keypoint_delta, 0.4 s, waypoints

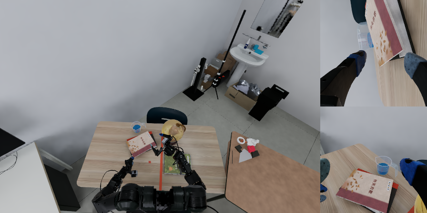R -4 920 423, -77 5 64, 64 -2 77, 93. L -190 1155 352, 41 36 84, -17 93 -32, 50. Camera 1253, 2 79 62, 100 -3 0

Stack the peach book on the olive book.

L492506499497496503492504502
